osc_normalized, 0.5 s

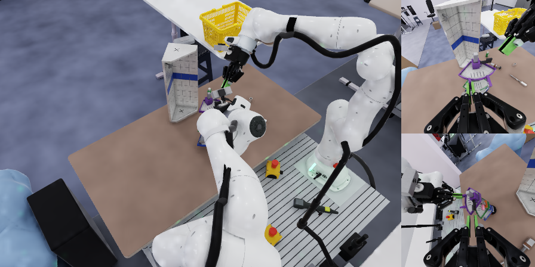R 417 -75 325, -23 71 -66, 89 -12 -44, 14. L 352 51 284, 79 -12 -60, -15 -99 1, 7. Camera -274 578 1171, 50 -38 -78, -60 -80 0

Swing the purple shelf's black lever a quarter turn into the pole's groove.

[-0.015, 0.132, 0.131, -0.482, -0.251, 0.074, 0.67, 0.000, -0.002, 0.001, 0.000, 0.000, 0.000, 1.00]
